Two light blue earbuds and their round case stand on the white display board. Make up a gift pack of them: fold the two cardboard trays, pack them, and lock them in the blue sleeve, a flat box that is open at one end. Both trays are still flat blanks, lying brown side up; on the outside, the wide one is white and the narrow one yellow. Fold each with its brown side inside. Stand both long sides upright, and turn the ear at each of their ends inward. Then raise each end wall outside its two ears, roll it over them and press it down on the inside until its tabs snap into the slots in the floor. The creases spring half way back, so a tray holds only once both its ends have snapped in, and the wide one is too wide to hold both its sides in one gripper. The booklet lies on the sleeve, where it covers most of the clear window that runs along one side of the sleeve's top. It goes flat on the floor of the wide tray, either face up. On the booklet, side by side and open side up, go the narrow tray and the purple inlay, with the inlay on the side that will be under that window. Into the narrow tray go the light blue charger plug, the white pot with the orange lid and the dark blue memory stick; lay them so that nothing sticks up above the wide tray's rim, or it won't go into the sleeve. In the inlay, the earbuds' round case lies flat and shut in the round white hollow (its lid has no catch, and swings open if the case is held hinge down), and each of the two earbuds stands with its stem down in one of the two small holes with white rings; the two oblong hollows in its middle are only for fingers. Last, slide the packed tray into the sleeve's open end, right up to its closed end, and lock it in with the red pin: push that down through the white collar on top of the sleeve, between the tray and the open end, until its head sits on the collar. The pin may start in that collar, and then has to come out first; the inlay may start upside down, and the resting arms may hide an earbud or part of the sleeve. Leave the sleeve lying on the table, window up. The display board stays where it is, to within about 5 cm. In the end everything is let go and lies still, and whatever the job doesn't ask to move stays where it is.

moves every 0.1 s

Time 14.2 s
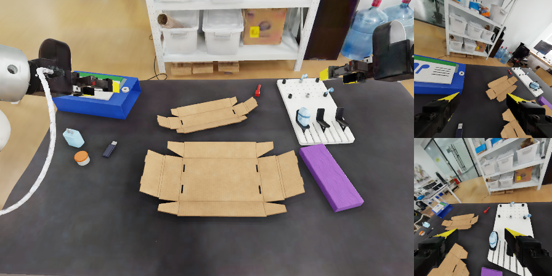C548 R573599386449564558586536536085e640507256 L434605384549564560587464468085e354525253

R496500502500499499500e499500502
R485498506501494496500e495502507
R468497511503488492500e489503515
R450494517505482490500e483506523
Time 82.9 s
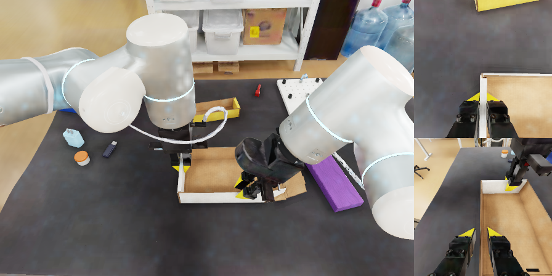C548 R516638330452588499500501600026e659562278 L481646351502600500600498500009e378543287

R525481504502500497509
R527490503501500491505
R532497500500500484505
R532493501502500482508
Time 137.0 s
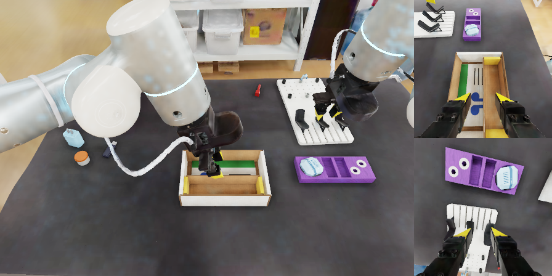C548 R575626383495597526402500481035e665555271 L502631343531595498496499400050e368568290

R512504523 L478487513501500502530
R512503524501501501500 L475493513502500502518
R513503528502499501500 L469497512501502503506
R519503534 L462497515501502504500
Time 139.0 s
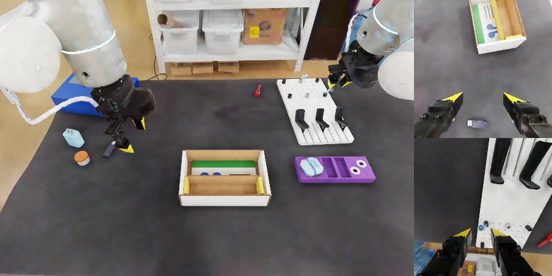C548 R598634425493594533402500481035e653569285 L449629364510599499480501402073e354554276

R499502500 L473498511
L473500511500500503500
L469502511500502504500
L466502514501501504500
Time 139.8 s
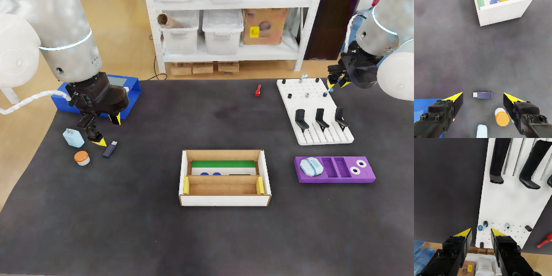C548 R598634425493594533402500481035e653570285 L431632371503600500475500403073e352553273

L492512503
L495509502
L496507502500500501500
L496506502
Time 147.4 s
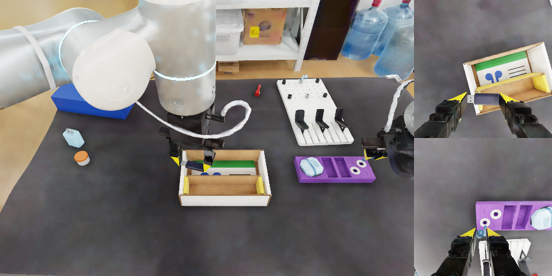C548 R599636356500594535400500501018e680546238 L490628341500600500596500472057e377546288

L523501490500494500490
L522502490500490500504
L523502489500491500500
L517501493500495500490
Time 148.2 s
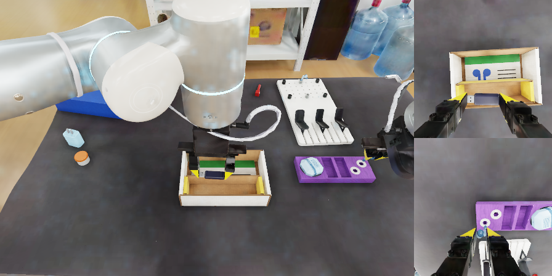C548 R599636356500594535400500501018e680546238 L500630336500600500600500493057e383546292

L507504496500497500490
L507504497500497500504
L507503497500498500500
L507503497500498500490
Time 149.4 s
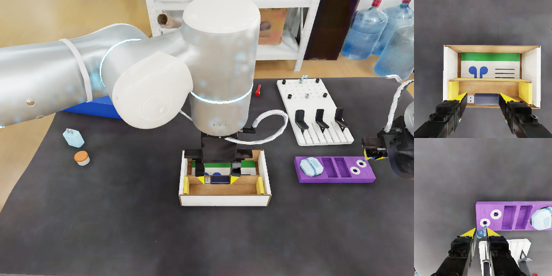C548 R599636356500594535400500501018e680546238 L503633334500600500600500499057e386547293

L501500500500500500490
hold
L500500500500500500504
R500503499 L501510500
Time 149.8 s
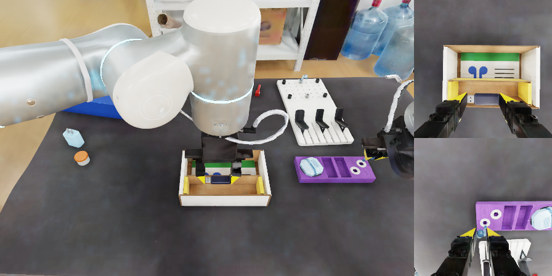C548 R599636356500594535400500501018e680546238 L503633335500600500600500499057e386548293

R500505499 L501518499500500500490
R500506499 L500517498
R499506499 L500517497499500500504
R498507499 L501515499
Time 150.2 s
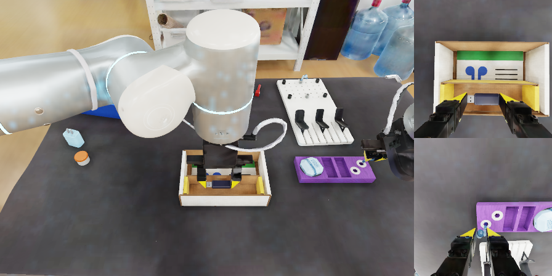C548 R600638356501594535400500501018e680547238 L503638335500600500600500499057e386550294

R498507499 L501515498500500500490
R499507499 L500513498
R499504500 L500509498499500500504
R499504500 L500507498
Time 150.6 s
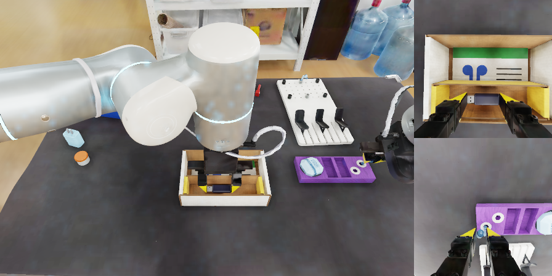C548 R600640355501594535400500501018e680547238 L504642334500600500600500499057e387552295

R499504500 L500507499500500500490
R499505500 L500507500
R499506500 L499507500500500500504
R499505500 L499507499
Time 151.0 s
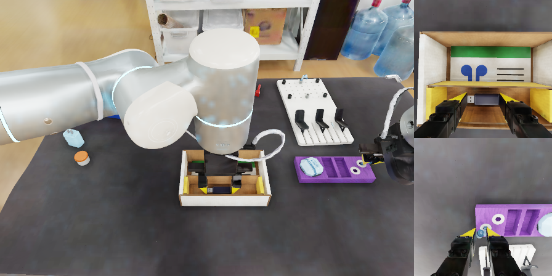C548 R600641355500594535400500501018e681548238 L504644334500600500600500499057e387553295

R499504500 L499506499499500500490
R499502500 L500504499499500500514
R499502500 L500502500500500500509
L499501500500500500505
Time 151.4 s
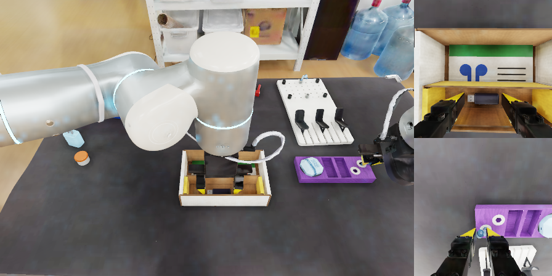C548 R599641355500594535400500501018e681548239 L504645334500600500600500499067e387553296

hold
hold
hold
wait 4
R500500500500500500514 L500493500
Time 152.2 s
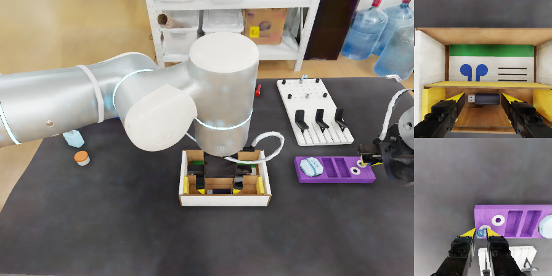C548 R599642355500594535400500501020e681548239 L503646334500600500600500499066e387553295

R500500500500500500508 L500486500
R500485500 L501470501
R500470501 L502458501
R496457520501499499510 L488454510502502499500
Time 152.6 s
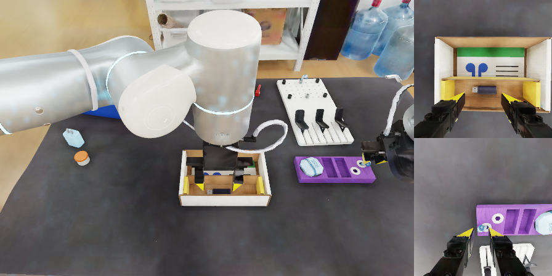C548 R600637355500595533400500501028e680547239 L503636333500600499600500498066e385548293

R491454538502497499510 L472456518502503499500
R488467547502497501506 L461472522501501500500
R487482545 L460487521501501500500
R489494541 L461497519
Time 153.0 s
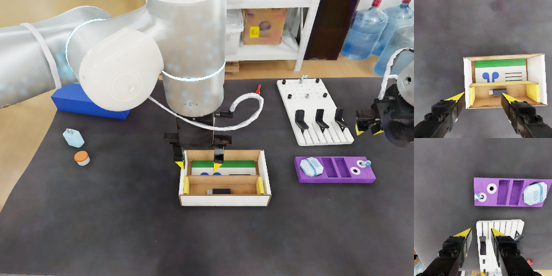C548 R597627369500594534400500499035e677548247 L492626339500600500600500493066e379543288

R491498529501499500500 L472499513500500500500
R492499529 L473499512500501500500
R492500533500498500500 L470498514
R491499539 L464498517500501500500
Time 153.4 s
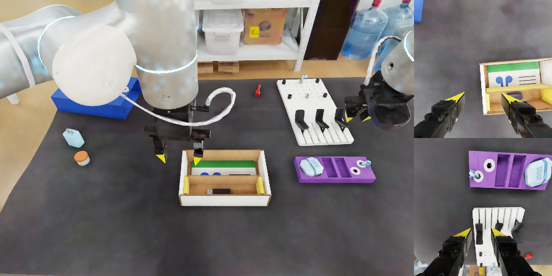C548 R594627383499594534400500497035e673553258 L480626345500600499599500489066e372542284

R493499529500499500500 L472499513
R492499529 L472499514501500500500
R491499534500498500500 L470498515501502500500
R490499539 L464499517
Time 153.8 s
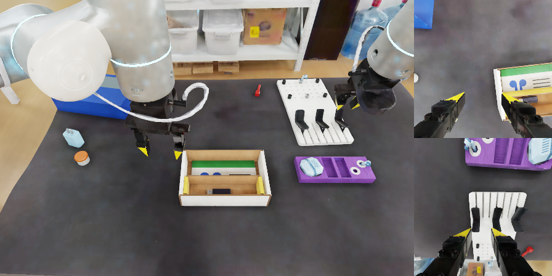C548 R592627395499594534400501495035e668558267 L469626349500600500599500486066e367542280

R493499529 L472499513500500500500
R493499529500499501500 L472499514
R492499533500498500500 L470498515500501500500
R491500539 L464498518500501500500
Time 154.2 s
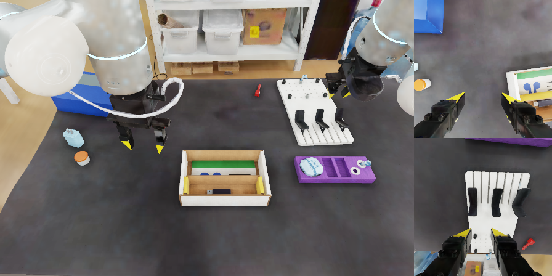C548 R590627407498594534400500493035e661561276 L458626354500600500599500483066e362541276

R492500529500499500500 L472499514
R492499529 L472499513500500500500
R493499533500499500500 L470499514500502500500
R491499539500498501500 L464499517500501500500
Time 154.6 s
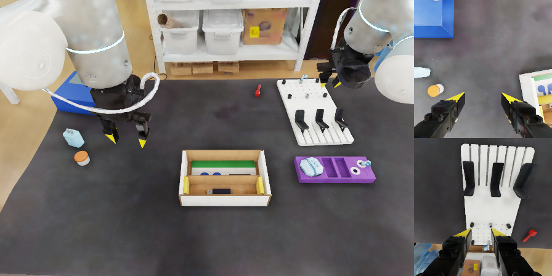C548 R587627417498594534400501491035e654564283 L449626358500600500598500480066e359541273

R492499529 L471499514
R493500529 L471499513500500500500
R492500533500499500500 L469499514500502500500
R490500538 L463499517
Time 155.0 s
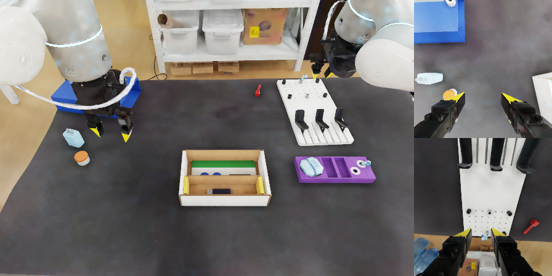C548 R585627429496594534401500489035e645568291 L438626363500600500597500476066e357541271

R492500529 L471499513500499500500
R493507526500499500500 L471500513500500500500
R494515527 L468500514500502500500
R493521530500499500500 L462500517500501500500
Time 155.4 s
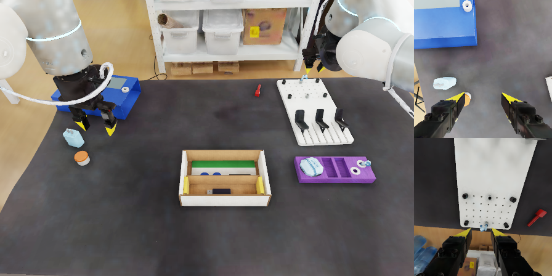C548 R583631442496594534401500487035e632572298 L426626370500600500596500473066e354541268

R493516520 L472500512
R496507509 L472500511500500500500
R498500503 L469500513
R499498501 L464500515500501500500
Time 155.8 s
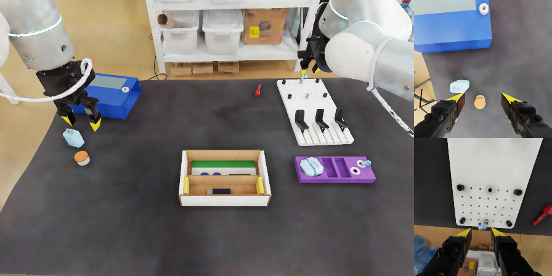C548 R582634445496594534401500487035e626575301 L415626374500600500596500470066e352542267

R498498500 L472500512
R498499500 L478504509
R498499500 L482507508499500500500
L484509507499501500500
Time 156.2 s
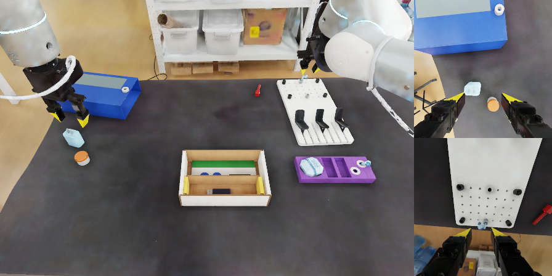C548 R581634445496594534401500487035e626575301 L407627378500600500595500470066e352543266

L487509505
L490507504
L492505504
L494504504500500500500
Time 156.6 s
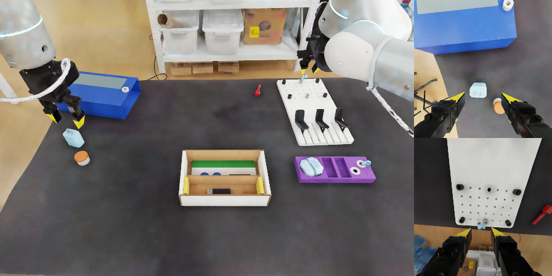C548 R581634445496594534401500487035e626575301 L403629379500600500595500469066e351544267

L495504503
L495504503500501500500
L494504503
L494504503
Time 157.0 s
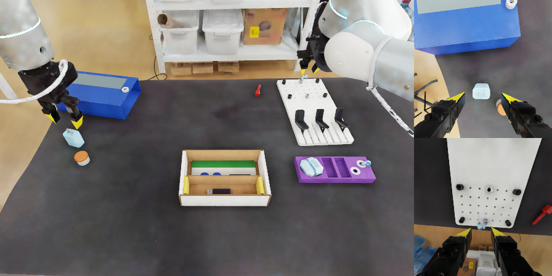C548 R581634445496594534401500487035e626575301 L401630380500600500595500468066e351545267

L496503502
L498502501
hold
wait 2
R500505501500498500500 L500508501500500500494
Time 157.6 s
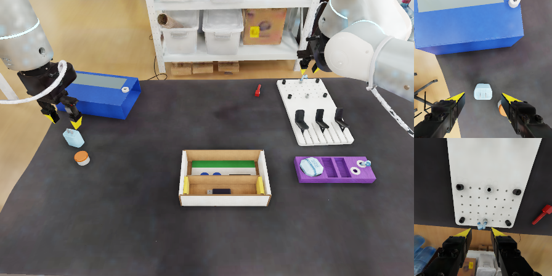C548 R581634445496594534401500487035e626575301 L400631380500600500595500468066e351545267

R499510502500496500500 L500514501500500500494
R499513502500496500500 L500518499
R501510501 L500513498
R501507501499499501495 L501510498500500500495
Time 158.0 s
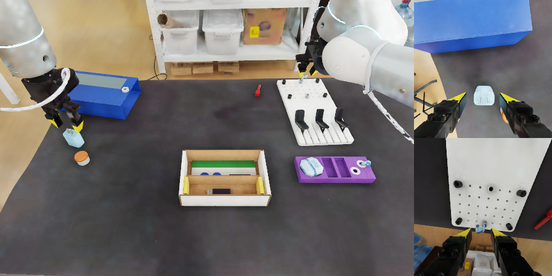C548 R581637446494594534402500481035e625577301 L400636381500600500595500468060e350548268

R501506502500499501495 L501508499500500500495
R501506502500499500500 L501509498
R501506501 L501509498
R501505501500499500500 L501508498
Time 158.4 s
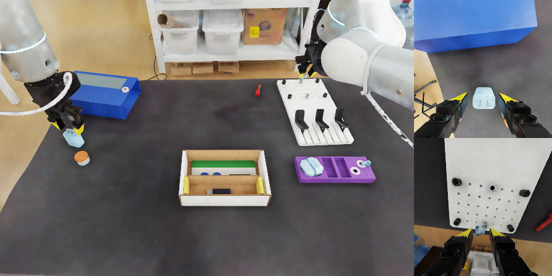C548 R580639447493594534402500479031e624579302 L400639381500600500595500468056e350549268

R501505501 L501507498
R501505501500498500500 L501507499
R501505501 L501506499
R501503500500500500489 L501504499500499500474
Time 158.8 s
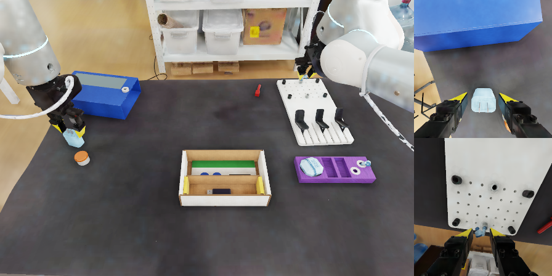C548 R580640447492594534403500477029e624580302 L400641381500600500595500468051e350550269

R501502500500500500489 L500501499500499500474
R501501500500500500493 L501500499500500500485
L501500499500500500489
L501500499500500500489
L500500499500500500489
R501500500500500500493
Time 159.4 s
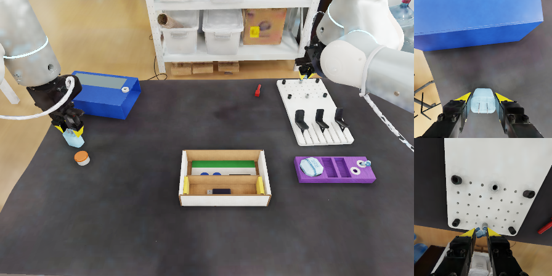C548 R580641447492594534403500477019e624580302 L400641381500600500595500468042e350550268

R501500500500500500493
R501500500500500500495
R500500500500500500495
R500500500500500500495
R500500500500500500505
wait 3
R500486500 L500480500
R500472500 L500460500
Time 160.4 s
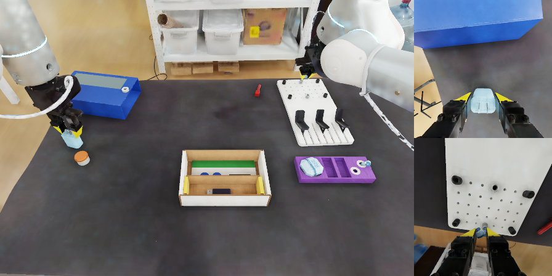C548 R581641447492594533403500477018e624579302 L400640380500600499595499469042e350549268

R502459486500502500500 L512444500504507497490
R504454472501505500500 L525438499508513493490
R506468463501503500500 L532459491507512492490
R507485461501501500500 L532481487506510494490
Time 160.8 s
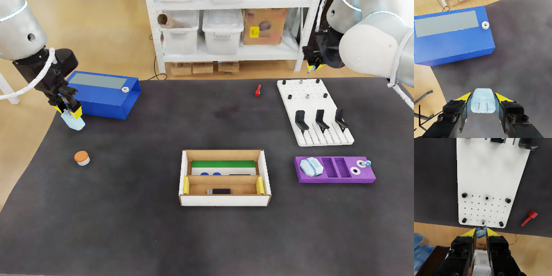C548 R581626437494594534401500483018e636570296 L410620378510599506589494455042e349542262

R507497460500502499500 L533495483504510495490
R505500470 L525498486502507497490
R504499471500501500500 L526498488503507496490
R504499467500502500500 L531498489504508495490
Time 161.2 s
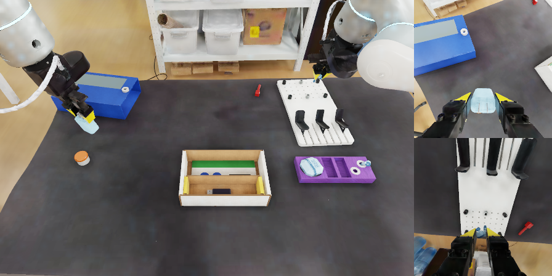C548 R583626425495594534401500487017e647566289 L421620374517598509584491446042e347541260

R507499462500502499500 L536500484504509494490
R504498472 L527500488503507496490
R504498471500501500500 L527501487502508496490
R505499467500503500500 L532499488504509495490
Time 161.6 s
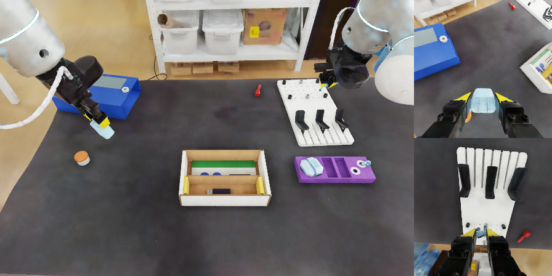C548 R584626415496594534401500489017e655563283 L430620370523597511578489438042e346542259

R506499462500503500500 L538499485504510494490
R504499472 L529501487502507496490
R505499471500501499500 L528501488502507496490
R506499467500503500500 L533500488504509495490
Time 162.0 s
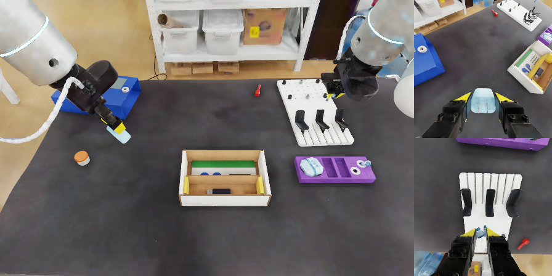C548 R586626402498594534400500494017e662560274 L443620365531594513569487429042e345544259

R505498462 L539500484504510494490
R505498472500501499500 L530501487502507495490
R505499472500502499500 L530500487503507495490
R505499467500503500500 L534499488504509494490
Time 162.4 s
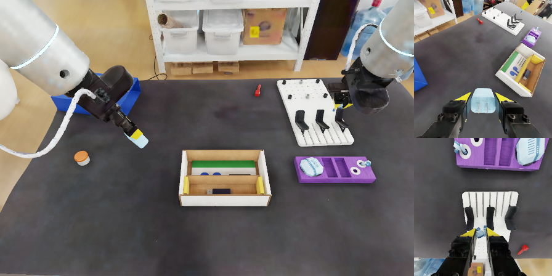C548 R588626392499594534400500496017e667557268 L453620361538591514562486423042e344547260

R506500462500503500500 L539500484504511494490
R505499471 L530500488502507495490
R504499471500501499500 L530500487502507495490
R505499467500503499500 L534499487504509495490
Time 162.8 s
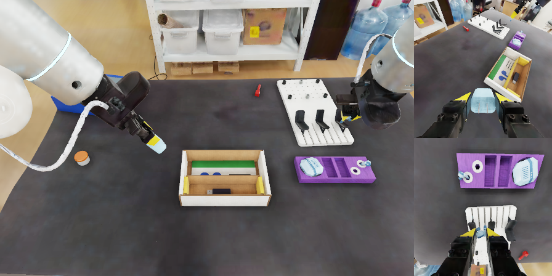C548 R589626379500594534400500501017e672552258 L466620356547587514550486415042e344552263

R505499462500503500500 L539500484504510494490
R504499472 L531499487503508495490
R506500471500502499500 L531499488503508495490
R506501467500503499500 L534499488504508494490
